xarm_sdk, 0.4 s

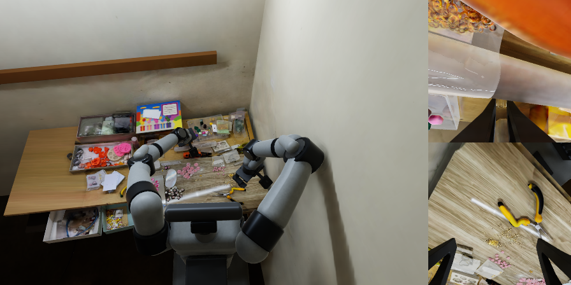R 297 -176 120, -2 0 -100, -71 70 1, 89. L 583 129 0, 37 20 -91, -50 87 -1, 11. Camera -188 -23 1191, 54 -1 -84, -2 -100 0
right.set_servo_cartesian([297.1, -175.8, 119.6, 179.2, -1.1, -134.6])
right.set_gripper_position(842)
left.set_servo_cartesian([583.3, 129.3, 0.4, -179.5, 24.8, -149.9])
left.set_gripper_position(108)

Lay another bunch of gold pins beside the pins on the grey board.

left.set_servo_cartesian([575.9, 129.3, 53.0, -180.1, 27.4, -149.4])
left.set_gripper_position(65)
